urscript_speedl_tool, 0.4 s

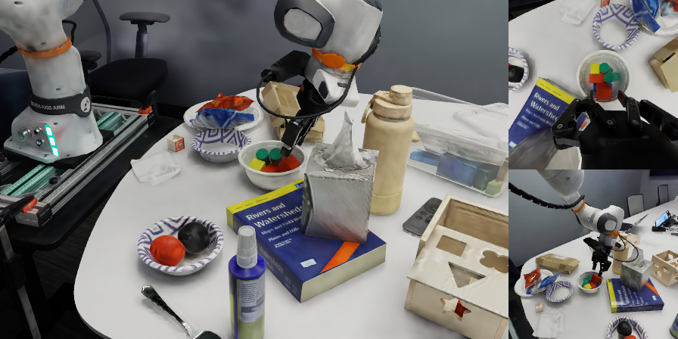R 80 478 884, -32 93 16, 49 2 87, 60. Camera 577, 0 52 86, 100 0 0

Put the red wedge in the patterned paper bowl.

speedl(in_tool([0.000, 0.001, 0.035, 0.01, -0.01, -0.02]), a=5)
rq_move(79)
